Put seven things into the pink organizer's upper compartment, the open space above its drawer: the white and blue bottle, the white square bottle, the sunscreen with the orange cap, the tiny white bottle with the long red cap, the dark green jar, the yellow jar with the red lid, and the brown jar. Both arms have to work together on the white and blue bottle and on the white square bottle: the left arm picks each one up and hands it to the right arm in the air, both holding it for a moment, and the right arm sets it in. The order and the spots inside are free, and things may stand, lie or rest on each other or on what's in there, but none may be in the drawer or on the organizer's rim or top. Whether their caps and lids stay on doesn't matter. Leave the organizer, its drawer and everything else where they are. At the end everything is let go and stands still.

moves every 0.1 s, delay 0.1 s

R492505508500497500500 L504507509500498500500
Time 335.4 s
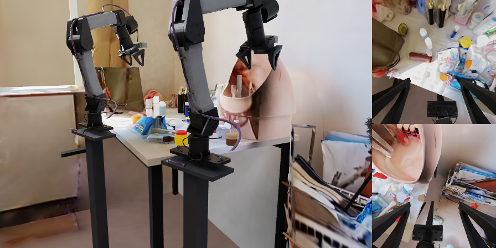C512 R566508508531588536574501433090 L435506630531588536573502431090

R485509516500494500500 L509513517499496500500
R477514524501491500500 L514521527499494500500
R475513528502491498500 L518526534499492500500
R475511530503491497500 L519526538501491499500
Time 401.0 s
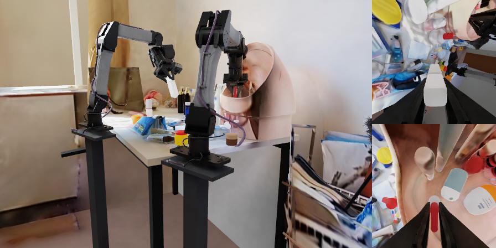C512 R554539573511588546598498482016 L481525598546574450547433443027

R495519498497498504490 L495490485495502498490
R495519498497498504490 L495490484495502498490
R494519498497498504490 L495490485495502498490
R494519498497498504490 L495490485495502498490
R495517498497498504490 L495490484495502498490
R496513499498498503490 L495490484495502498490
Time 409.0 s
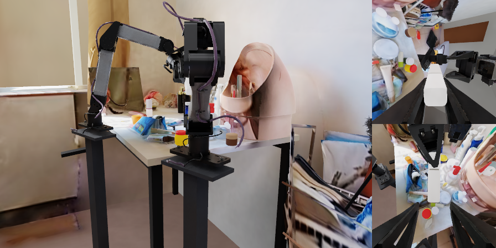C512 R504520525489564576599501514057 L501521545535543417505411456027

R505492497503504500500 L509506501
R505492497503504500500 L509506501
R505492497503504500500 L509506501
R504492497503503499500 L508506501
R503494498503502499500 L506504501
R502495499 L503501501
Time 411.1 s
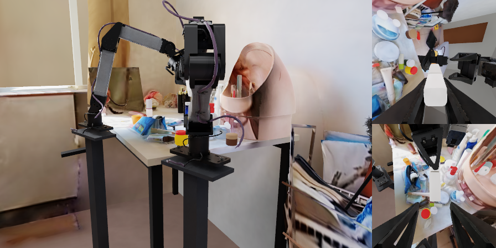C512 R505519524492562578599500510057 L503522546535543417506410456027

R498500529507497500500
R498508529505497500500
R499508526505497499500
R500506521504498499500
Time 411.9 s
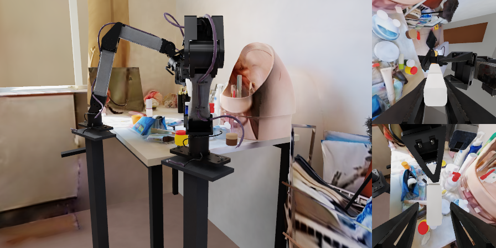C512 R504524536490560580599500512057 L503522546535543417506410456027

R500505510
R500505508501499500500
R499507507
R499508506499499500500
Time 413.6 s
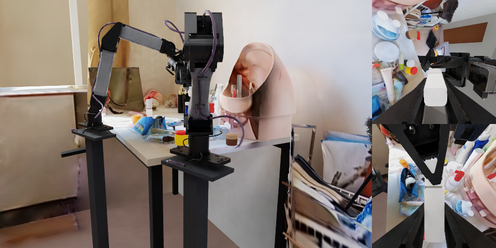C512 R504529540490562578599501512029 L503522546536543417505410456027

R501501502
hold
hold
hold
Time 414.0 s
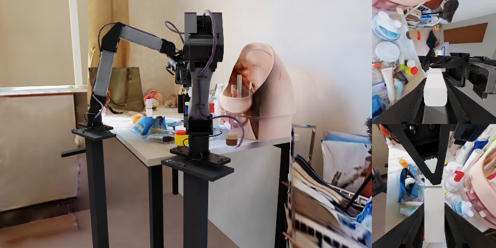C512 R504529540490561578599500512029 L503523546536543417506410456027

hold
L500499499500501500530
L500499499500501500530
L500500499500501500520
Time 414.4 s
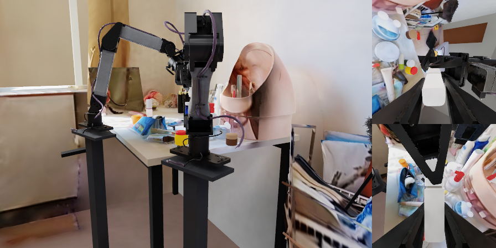C512 R504530540490562578599499513029 L503521546536541416504410457056

R499496500 L499505500
R499496500 L495502510
R499496500 L491498519
R503496502500505502490 L485493529502500501500
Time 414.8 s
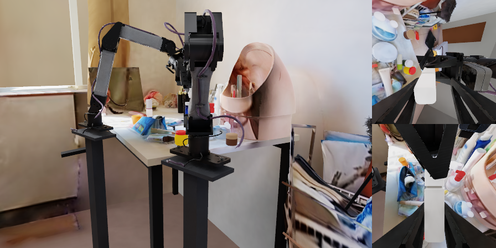C512 R504529540489561578599499514029 L503520547535541416504410458056

R507498503498509503490 L482491538503499501500
R512499505496516504490 L478493540506499501500
R516499507495522505490 L475496538508500501500
R519495509495526506490 L471501536512500501500
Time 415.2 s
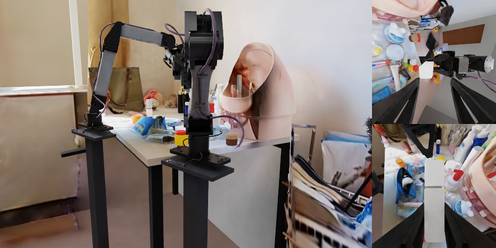C512 R505531541494564577600501508029 L500514558539542418503410456056

R522489510497529507490 L470506537515499502500
R524488511497531507490 L469509538518498502500
R524490509497532507490 L468507540520498501500
R523492508496532506490 L467503540522498500500
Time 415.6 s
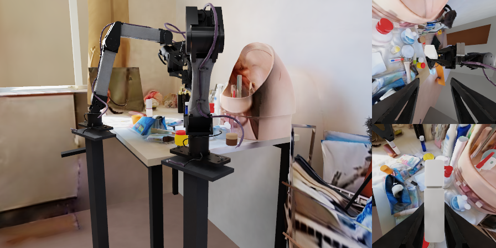C512 R510532545509568573599505484029 L494513570542549423504415448056

R523493507496532506490 L466499540523498498500
R524493507496532506490 L465498539524498498500
R524493506496532506490 L465500539523498499500
R525494504496532505490 L469502534521499501500
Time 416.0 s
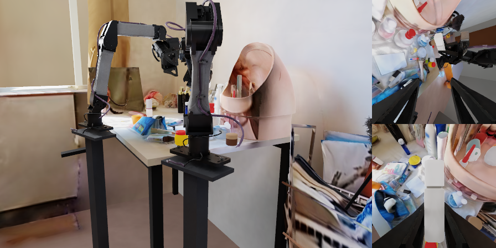C512 R516532549523573565590508458029 L487511582548559435503425434056

R525494503495533505490 L473503530518499502500
R528495501495533505490 L480505518514500502500
R531496499494533504490 L484505509510501503500
R538497494494533504490 L487504504508501503500
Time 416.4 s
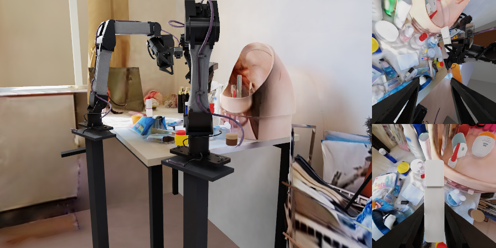C512 R521532553534577553576511436029 L482510591551565444504433426056

R543497490493533503490 L488505503506501503500
R547497486493532503490 L489505503506501503500
R549497484492531503490 L489504502505501503500
R549498483492530503490 L489504502505500503500
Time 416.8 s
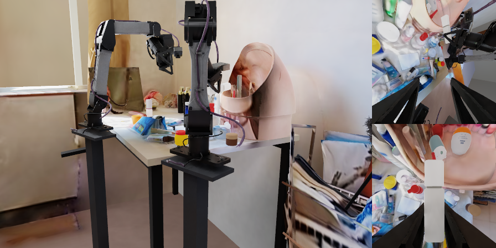C512 R534532554543583536550511414029 L482510591550566444503434425056

R549498482492529503490 L489504502505500503500
R547499481491528503490 L490504503505500503500
R546499481491528503490 L489504503505500503500
R544499481490527503490 L490504503505500503500
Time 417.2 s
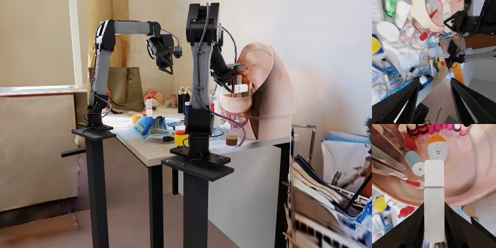C512 R548532553546586522529509405029 L482510591550566444503434425056

R542499480490526503490 L490504503505500503500
R539503478490523503490 L490504503505500503500
R537508477490521503490 L490504503505500503500
R533517478491515502490 L490504503505500503500
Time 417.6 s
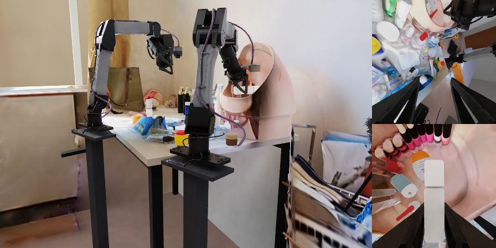C512 R563534552546589506503505400029 L482511591550567444503435424056

R531524481492510501490 L491504502504500503500
R526526484494506500490 L493504501503500503500
R523527487495503500490 L495504500
R518525490495501500490 L497505500
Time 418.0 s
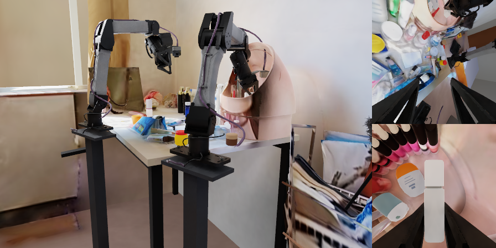C512 R572541549545589500495503400029 L480510591549569447504438422056

R513523492495501500490 L498504500
R508520493496501500490 L498503500
R505518493496501500490 L498503500
R504516492495501501490 L499503500
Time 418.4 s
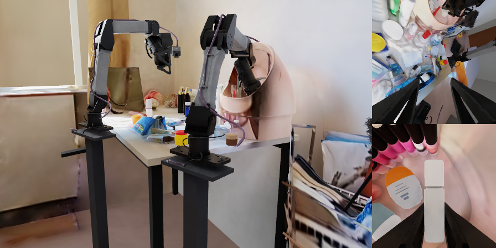C512 R576546549546589501495503400029 L480511591549570447504438422056

R504514491495501501490 L499503500
R503514490495502501490 L499503500
R501514489495502501490 L499503500
R501514489495502501490 L499503500
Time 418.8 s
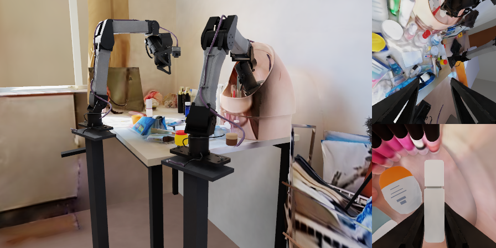C512 R577549550546589501496504400029 L479511591548570447504438422056

R501513489495502501490 L499503500
R501511489494502501490 L499503500
R500508489494502501490 L499503500
R500507489494502501490 L499502500
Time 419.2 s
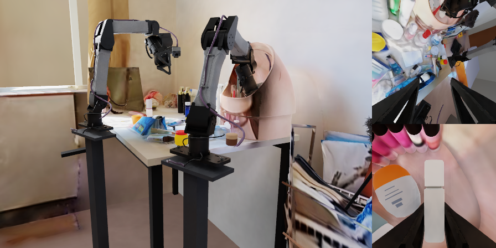C512 R577551550546589501496504400029 L479511591548570447504438422056

R500505489494502501490
R499505489494502501490
R499505489494502501490
R499505489494502501490
R499505488494502501490
R499505489494502501490
R499505489495502501490
R499504489495502501490
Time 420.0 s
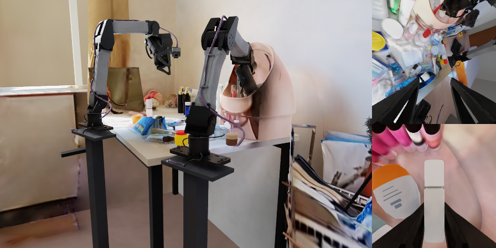C512 R577552550546589501496503400029 L479511591548570447505438422056

R499503489495502501490
R499503489495502501490
R499501494495502501514
R500500499495502501514
R500499499495502501512
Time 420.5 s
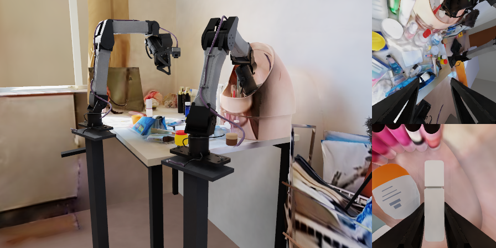C512 R577552550546589501496503400036 L479511591548570447505438422056

R500498497495502501500
R494488493495502501500
R488479492495502501500
R479471493496501501500
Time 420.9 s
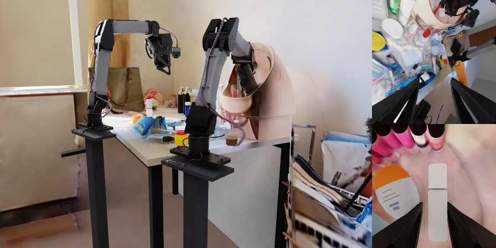C512 R578550551545589500496502400043 L479511591548570447505438422056

R470466492496499501500
R461466491496498501500
R457463490497497500500
R456463489498497500500
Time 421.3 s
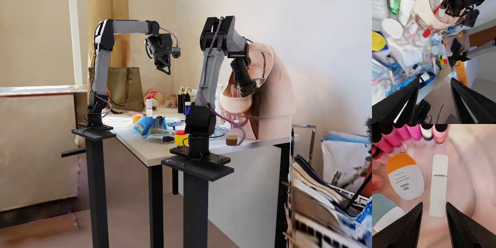C512 R568544553544590500501500400043 L479511591548570447505438422056

R456465488498497500500
R457468487498497500500
R457469487497497500500
R457470486497497501500
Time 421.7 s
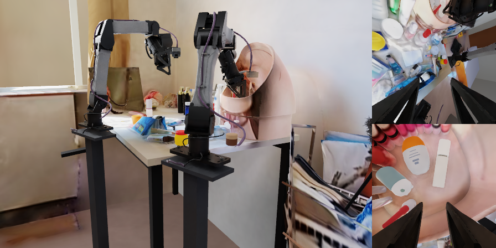C512 R554537553542590503508500400043 L479511591548570447505438422056

R458470485498497501500
R457474481498497501500
R456477478498496501500
R456484474498496501500
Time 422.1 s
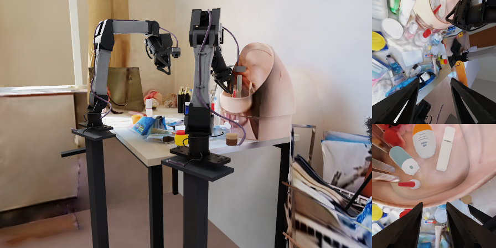C512 R543532553541591506515500401043 L479511591548570447505438422056

R458494469496495502500
R462505464495495502507
R465511462496495502507
R468514462497495502507
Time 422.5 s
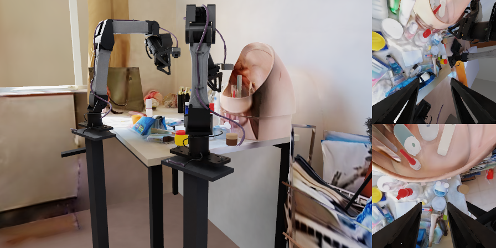C512 R529532548539591509524499403048 L479511591548570447505438422056

R470514465499495502500
R471515468500495502506
R472517469500496502500
R472517469500496502506
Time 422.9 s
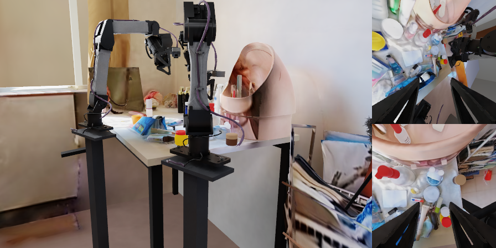C512 R518539536536592511534498406056 L479511591548570447505438422056

R473517469500496502500
R473517469500495502506
R475517470500496501500
R483511477
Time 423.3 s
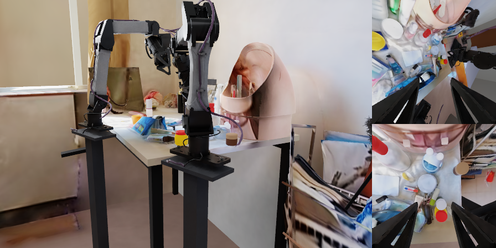C512 R509546528534593514542498409063 L479511591548570447505438422056

R486509480500499501500
R489507482
R489508479499499501500
R491506480
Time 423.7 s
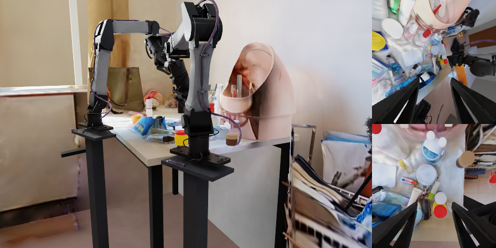C512 R504550525532593517546500411063 L479511591548570447505438422056

R495504483
R496503485498501499505
R497503485498501499506
R497503484
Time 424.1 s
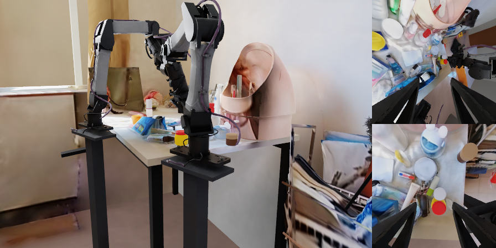C512 R502552523530594517547501412067 L479511591548570447505438422056

R498502484498500499500
R498502483
R499502484
R501500486497501499500
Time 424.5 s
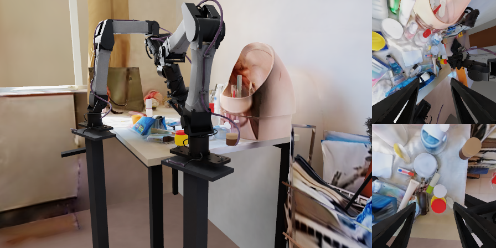C512 R499553521530594519549502413069 L479511591548570447505438422056

R503499488497502499500
R504498489497502499500
R504498489497502499500
R504498489497502498500
